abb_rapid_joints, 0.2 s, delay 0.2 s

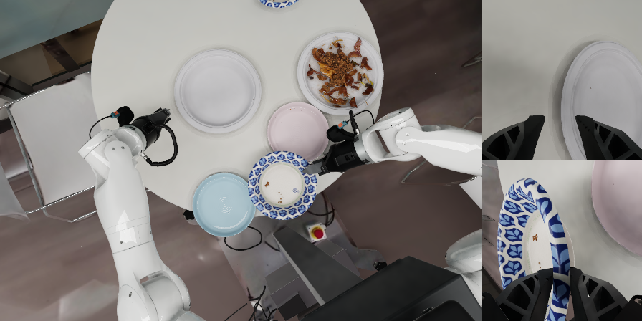R joints -100 -19 69 -125 122 43 -19, 269 -97 106, 12 71 -70, 5 -70 -71, 8. L joints 41 -59 -47 -57 -100 59 21, 597 162 87, 35 -46 -81, 2 -87 50, 26. Camera 305 84 971, 8 -5 -100, -50 -86 0
T_ROB_R: MoveAbsJ [-100.4,-18.8,69.3,-124.9,121.9,42.8,-19.2], vmax, fine, tool0;
T_ROB_R: g_MoveTo 7.6;
T_ROB_L: MoveAbsJ [41.0,-58.6,-47.0,-57.1,-100.0,59.4,20.7], vmax, fine, tool0;
T_ROB_L: g_MoveTo 26.4;

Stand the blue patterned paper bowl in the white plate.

T_ROB_R: MoveAbsJ [-88.0,-28.7,64.9,-117.1,126.7,47.3,-29.1], vmax, fine, tool0;
T_ROB_R: g_MoveTo 6.5;
T_ROB_L: g_MoveTo 25.8;
